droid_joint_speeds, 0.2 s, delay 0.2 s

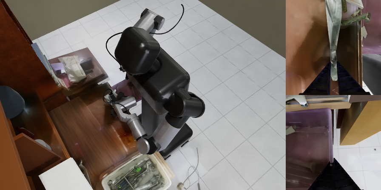R joints 73 -39 11 -108 -26 -13 -88, -44 -368 -24, 59 -4 -80, -6 -100 1, 2. L joints -50 12 -76 -106 35 77 84, 170 -143 20, 3 -40 -91, -100 4 -5, 16. Camera 374 418 1239, -30 -40 -86, -80 60 0

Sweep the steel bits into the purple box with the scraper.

[0.00, 0.00, 0.00, 0.00, 0.00, 0.00, 0.00, 1.00, 0.01, -0.01, -0.16, -0.14, -0.04, 0.01, 0.00, 1.00]
